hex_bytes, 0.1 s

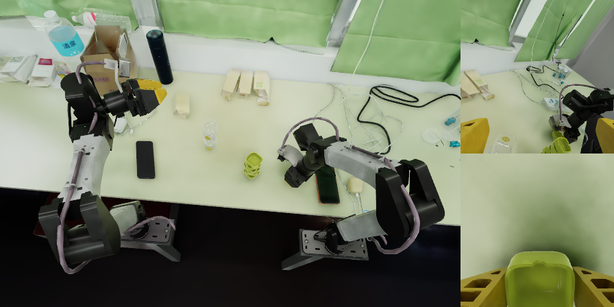R 247 833 364, -12 99 10, 71 1 71, 43. L -176 518 471, 90 0 43, 37 -52 -77, 79. Camera 852, 2 88 48, 100 -2 0

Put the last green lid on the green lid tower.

8127EF76981B7F57B2A738008008008008008002A8
